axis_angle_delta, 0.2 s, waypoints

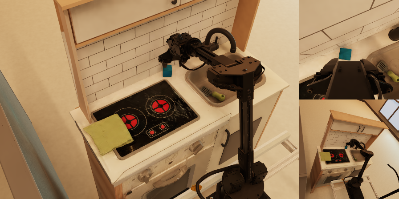R 428 -77 73, 40 -15 -91, -37 -93 -1, 46. Camera -195 376 799, 55 -33 -76, -50 -86 1

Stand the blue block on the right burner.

position: 0.0 0.2 -0.2; rotation: -0.12 0.98 -0.14 0.5; gripper: 4.8
